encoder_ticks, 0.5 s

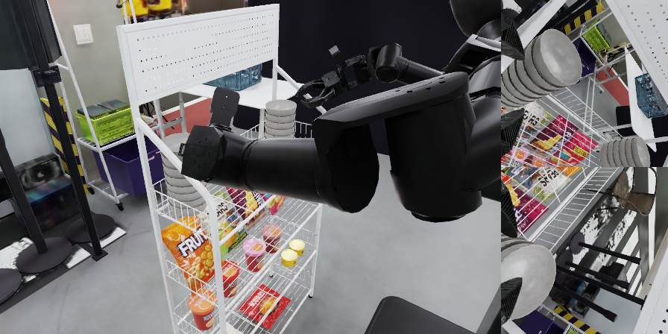R joints -14 -46 13 -110 -23 40 26, 593 -240 221, 74 48 -47, 64 -73 25, 59. L joints -9 89 -30 -101 53 -5 -26, 528 343 257, 67 -59 -45, -74 -60 -31, 60. Camera 7 872 643, 51 -70 -50, -81 -59 0
1887,1530,2201,799,1783,2503,2347,59,1942,3062,1706,894,2656,1986,1748,60

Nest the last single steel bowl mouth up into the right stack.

done
